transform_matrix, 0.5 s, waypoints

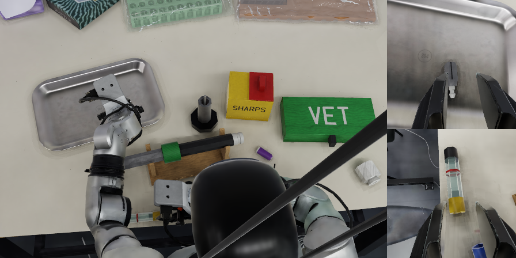R 187 113 38, 9 72 -69, 99 -10 2, 28. L 447 192 61, 74 14 -66, 31 -94 15, 27. Camera -104 74 908, 48 -5 -87, -11 -99 0
right matrix: 0.052 0.995 0.087 0.187 0.686 -0.099 0.720 0.113 0.725 0.022 -0.688 0.038; gripper: 0.028
left matrix: 0.600 0.314 0.736 0.447 0.320 -0.937 0.139 0.192 0.734 0.152 -0.662 0.061; gripper: 0.027

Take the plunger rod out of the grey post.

right matrix: 0.064 0.995 0.076 0.184 0.690 -0.099 0.717 0.112 0.721 0.007 -0.693 0.036; gripper: 0.029
left matrix: 0.750 -0.245 0.614 0.401 -0.185 -0.970 -0.161 0.032 0.635 0.007 -0.773 0.139
